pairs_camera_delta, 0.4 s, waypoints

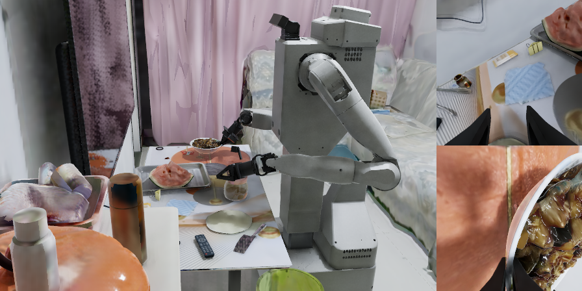R 14 -5 2403, -65 72 24, -76 -60 -25, 6. L 9 123 1753, -93 26 28, 29 1 96, 34. Camera 887, 0 -94 -34

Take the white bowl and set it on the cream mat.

R: position x=+0 y=-28 z=-11 rotation rx=+0.1 ry=-0.2 rz=+0.2 grip=-6 | L: position x=+8 y=-9 z=+5 rotation rx=-6.6 ry=+6.9 rz=+3.6 grip=+1
